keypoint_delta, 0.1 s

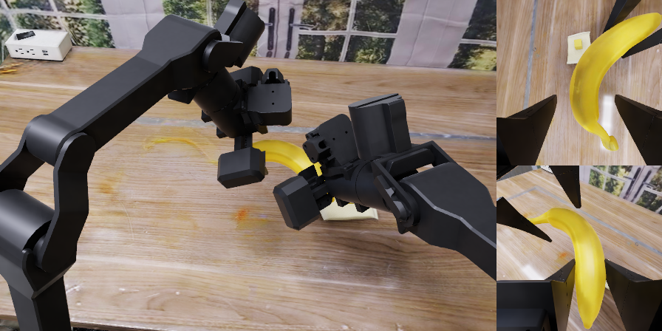R 95 513 435, -40 63 67, 84 -5 55, 29. L 21 508 480, 43 89 16, -1 18 -98, 73. Camera 702, 0 75 66, 100 0 0

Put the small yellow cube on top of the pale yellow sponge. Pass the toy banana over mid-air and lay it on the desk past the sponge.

R499500499522499514473502483 L496488498500501497501499505
